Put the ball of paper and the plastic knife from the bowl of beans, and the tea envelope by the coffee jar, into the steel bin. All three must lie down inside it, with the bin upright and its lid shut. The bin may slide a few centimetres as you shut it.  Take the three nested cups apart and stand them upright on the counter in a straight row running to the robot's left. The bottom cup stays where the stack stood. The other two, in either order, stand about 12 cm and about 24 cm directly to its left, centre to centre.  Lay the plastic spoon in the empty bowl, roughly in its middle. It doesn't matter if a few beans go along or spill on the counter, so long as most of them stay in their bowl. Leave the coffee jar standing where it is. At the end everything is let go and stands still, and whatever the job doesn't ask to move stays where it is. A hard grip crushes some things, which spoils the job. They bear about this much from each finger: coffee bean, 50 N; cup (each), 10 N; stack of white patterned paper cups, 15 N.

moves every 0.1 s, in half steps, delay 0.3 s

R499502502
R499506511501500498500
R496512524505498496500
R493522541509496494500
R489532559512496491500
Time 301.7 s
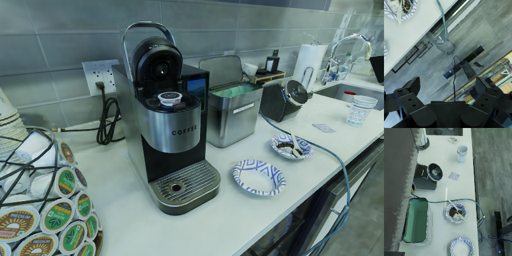C529 R633532334499600501599501484085

R485544575514494490500
R478554587517494487500
R473564599521494486500
R465574607525492485500
R458580611529492484500
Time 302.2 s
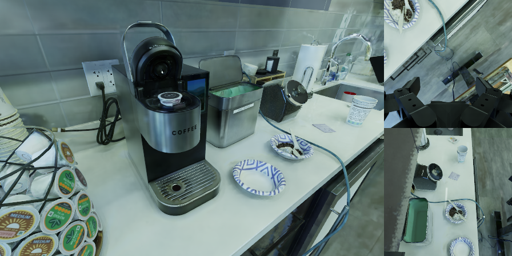C529 R631535341502600506599499486085

R448588614531492483500
R442592613535492482500
R434598609537492484500
R426600601539494483500
R421602592541494485500
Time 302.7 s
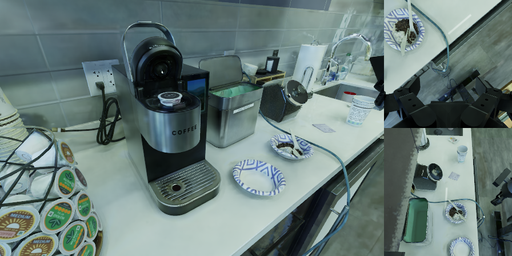C529 R626545358509598520599493489085

R416602579542494487500
R414602565543496490500
R414600550545496492500
R416598533544496494500
R420594518545498496500
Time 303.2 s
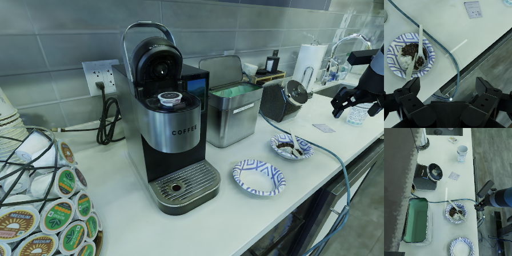C529 R615559374516590541599487490085

R424590502545498498500
R431584490544500501500
R438578477542500503500
R445572465540500504500
R453566457538500504500
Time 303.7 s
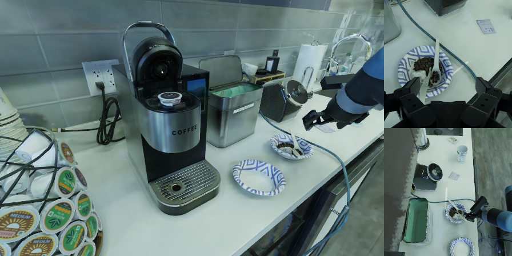C529 R602573380517577561599487489085

R462558450535500505500
R469552448533500508500
R477546446529502507500
R484540448525502508500
R491534451522502506500
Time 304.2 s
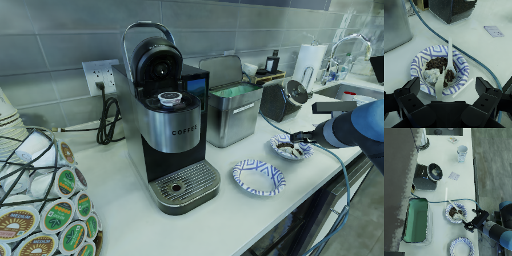C529 R593582376515563576599492487085

R494528456518502505500
R498522463514500505500
R500518471509500504500
R501512481507500502500
R503510487
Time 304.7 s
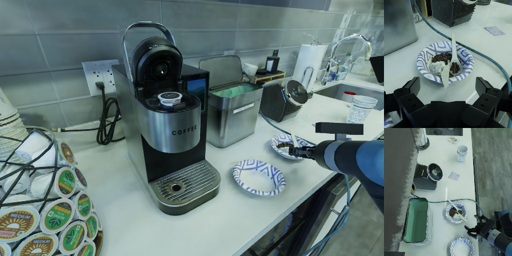C529 R590587369514552584599498485085

R502508491
R502506493
R503506495
R503504495
R503504497
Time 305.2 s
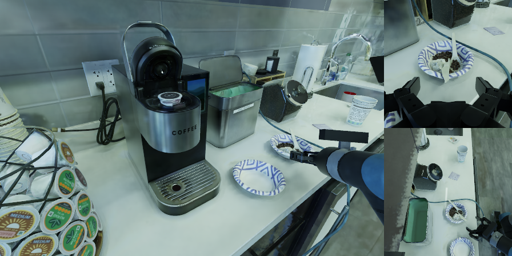C529 R590589366513549586599500485085

hold
hold
hold
hold
hold
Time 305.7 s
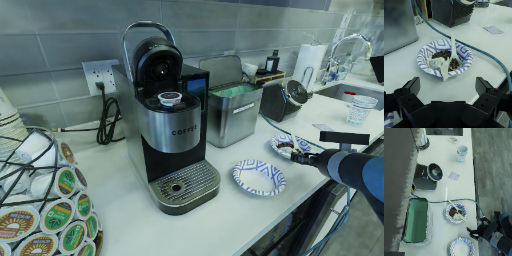C529 R591589366513549586599500485085

R498506507500500500460
R497514511500500500460
R496518516500500500460
R495522518
R495522520500502500461
R495520520500502500475
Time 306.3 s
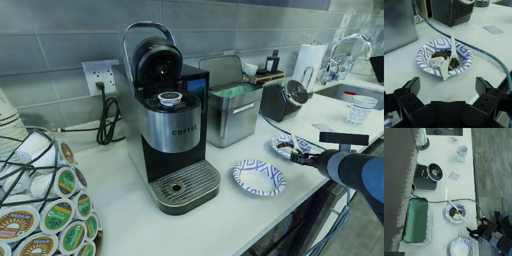C529 R591590366513549586599500485080

R496516518500502500489
R498514517500502500491
R498512517
R500512516
R500510516
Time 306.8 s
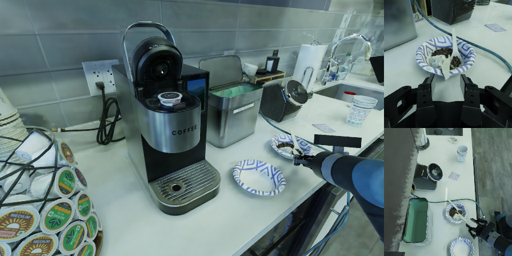C529 R590593368514549586599499484038

R500510516
R500508515
R499506513
R499504513
R499504513
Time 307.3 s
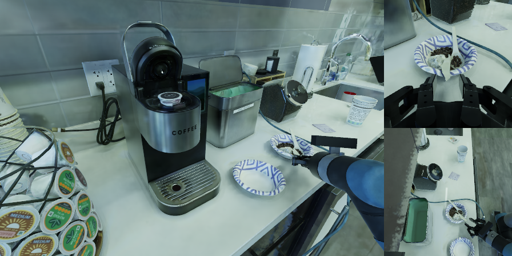C529 R590595370514549586599499484036

R499504511
R499504511
R499504511
R501504510
R501504510
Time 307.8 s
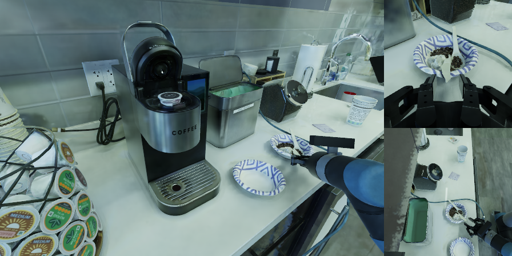C529 R590596372514549586599499484036

R501502510
R499502511
R499502511
R499502511
R501504510
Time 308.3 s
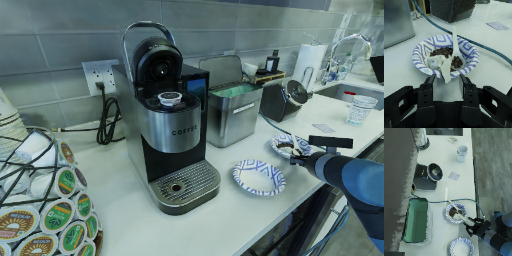C529 R591597373514549586599499484036

R500502508
R500502506
R499500504
R499500504501500502464
R499500504501500502464
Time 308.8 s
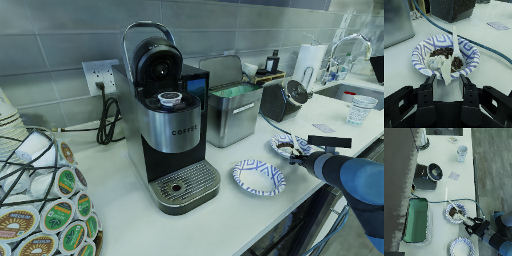C529 R591597374514549586599499484036

R499500502501500502464
hold
R498500501500500500475
R500500500500500500487
R500500500500500500487
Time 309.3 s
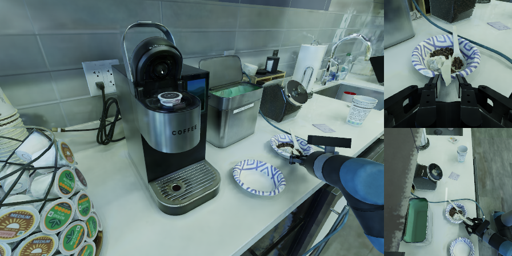C529 R591598374514549586599500484020

R500500500500500500487
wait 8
R499492502
R492470508
R486434516
R478390525
R474344528
R474304528
R481274520
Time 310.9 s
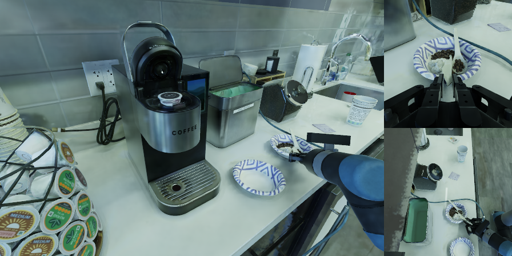C529 R590595375514550586599500484014

R492252508
R505244495
R518250481
R526270472
R530304467
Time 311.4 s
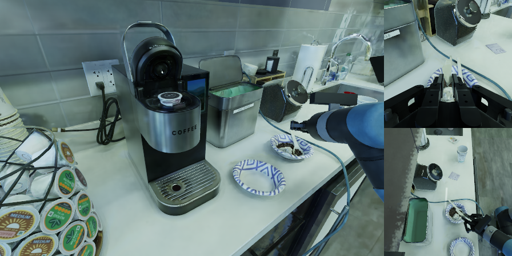C529 R586567379514550586599500484014

R528352472
R519402478
R513440486
R506466492
R503480495
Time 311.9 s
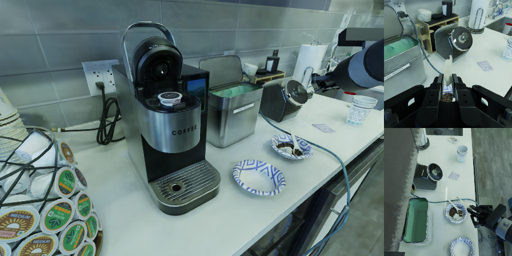C529 R589536376514550586599500484014

R501488498
R501490498
R501492498
R501494498
hold
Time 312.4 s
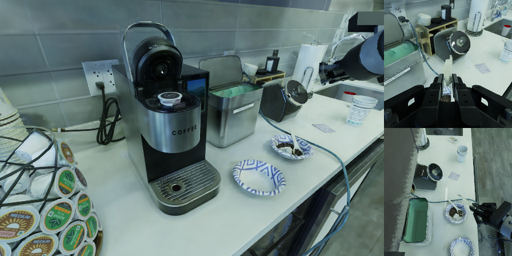C529 R590531375514550586599500484014

hold
hold
R492504508497496497490
R472504526490488494490
R444506554478476489490
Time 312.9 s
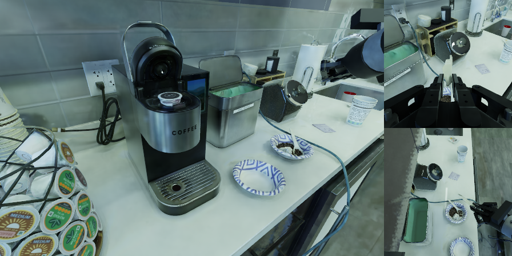C529 R591530374514549586599500484014

R411508586467462484490
R386508614457448480490
R368506633449436479490
R360500642447426481490
R363494643446420486490
R373484636450418491490
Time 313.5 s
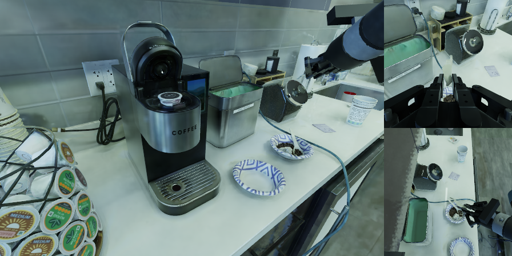C529 R581529383505559581600493498014

R390476623453420496490
R408472606461426502490
R430472585469438506490
R450478561477454506490
R469486539485470506490
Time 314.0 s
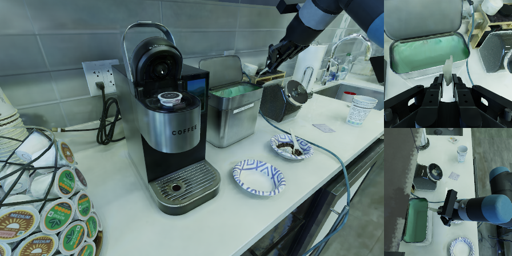C529 R561527403481578560591491540013

R484496525490482503490
R492502515494490502490
R496506509
R500508506
R500508506
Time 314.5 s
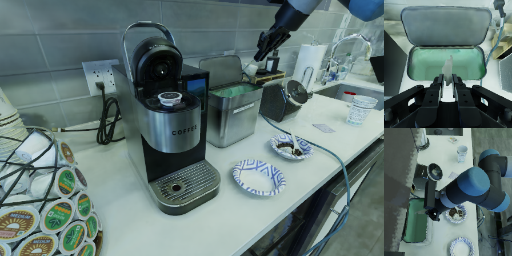C529 R554523412467583545580499560013

R501508504
R501508504
R501504502
hold
hold
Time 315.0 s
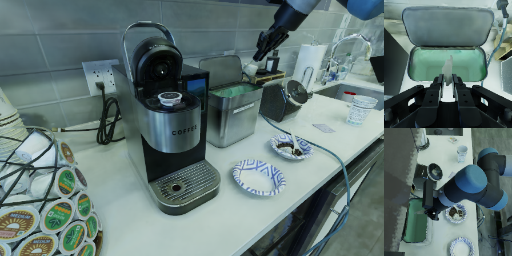C529 R553523412466584543579500562013

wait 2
R497512505499502496490
R487552522491506484490
R474608542481510468490
R464670557470514450490
R457722562463514433490
R457754555461514424490
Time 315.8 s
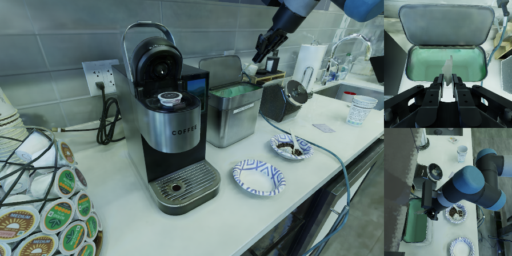C529 R553526414469585542579499561013

R467704538471508438490
R473700524473506437490
R480678512478502442490
R486646504483502451490
R489604499489500466490
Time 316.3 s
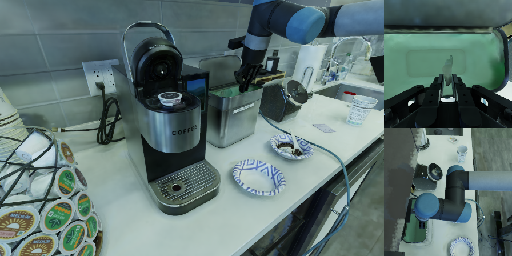C529 R548556423500596527581484557013

R493564498492500479490
R495534497495500489490
R497516497498500494490
R497508497
R497504497
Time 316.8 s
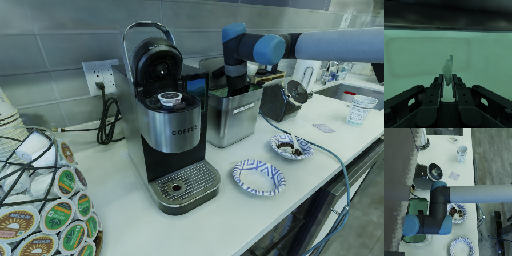C529 R546576424521596519576471558013

hold
hold
hold
R500500500500500500540
R501500502500500500540
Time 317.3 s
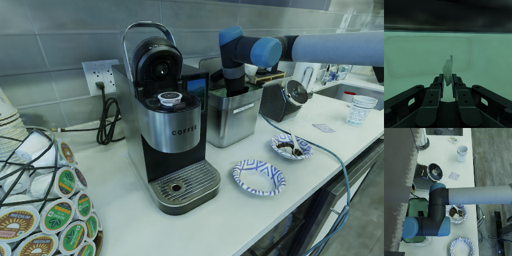C529 R545577423523595519576470558013

R502500501500500500540
R502500501500500500540
R502500501500500500540
R502500501500500500540
R502500501500500500536
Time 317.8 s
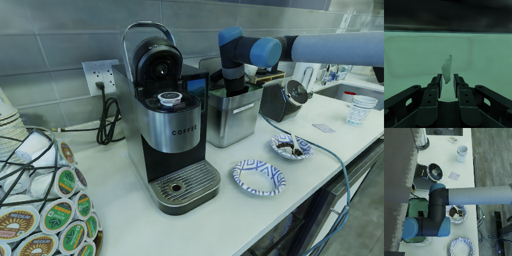C529 R545577423523595519576470558027

R502500501500500500532
R502500499500500500528
R500500500500500500516
hold
hold
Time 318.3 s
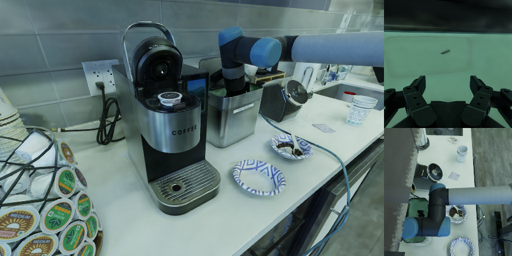C529 R545578423523595519576470558075

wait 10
R500492500501500504500
R501474502503500512500
R502444501510500522500
R506408500516500537500
R514372496524500549500
R519342487531498560500
